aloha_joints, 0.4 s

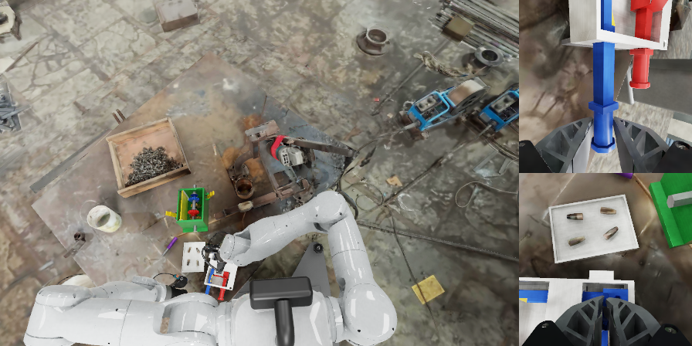R joints -14 -90 -21 -104 108 38 -40, 220 200 71, 10 40 -91, 97 -24 -1, 5. L joints 116 18 -38 -116 -89 10 -35, 43 258 46, -17 -69 -71, -17 -69 71, 16. Camera 51 39 1213, 41 -2 -91, -5 -100 -1
[2.019, 0.317, -0.665, -2.022, -1.547, 0.169, -0.603, 0.20, -0.249, -1.564, -0.360, -1.813, 1.890, 0.662, -0.704, 0.06]

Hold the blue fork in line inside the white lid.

[2.025, 0.328, -0.645, -2.028, -1.541, 0.145, -0.607, 0.00, -0.249, -1.564, -0.360, -1.812, 1.890, 0.663, -0.703, 0.00]
